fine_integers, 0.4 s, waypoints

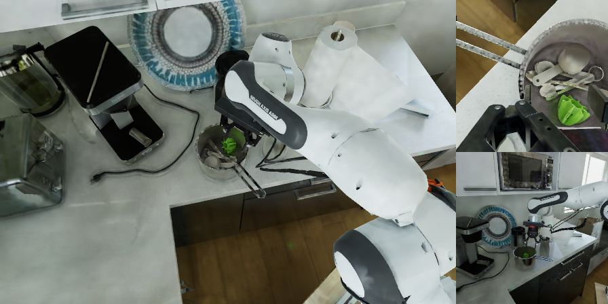R 625 -87 142, -5 40 -92, 97 25 6, 63. Camera 305 210 930, 35 -29 -89, -65 -76 -1
62476,-8705,14247,-17095,-22481,-4272,6285

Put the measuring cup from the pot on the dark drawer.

66145,-7923,13954,-19061,-20012,-5036,6346
